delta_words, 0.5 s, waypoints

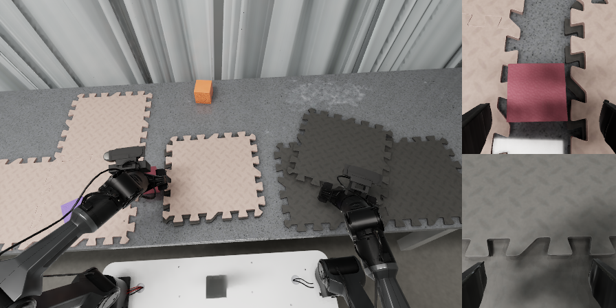R 301 733 317, 18 78 60, 94 5 -34, 87. L -257 702 352, -5 83 55, 99 -3 13, 95. Camera 795, -2 85 52, 100 2 0

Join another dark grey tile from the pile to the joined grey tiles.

R right 4 down 8 tipnear 2 tipright 2 open 1 L left 6 up 1 near 4 tipnear 1 ccw 1 tipleft 1 open 1
